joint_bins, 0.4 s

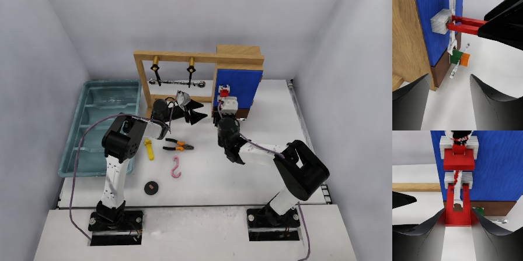R joints 38 92 42 45 41 3, 406 -125 187, 100 -6 -7, -5 -100 1, 34. L joints -25 129 69 66 49 -6, 442 -42 141, 28 -96 8, -96 -28 2, 56. Camera -167 10 942, 53 -2 -85, -2 -100 1

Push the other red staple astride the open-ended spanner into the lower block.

125 133 133 128 125 127 0 128 128 128 128 128 128 158
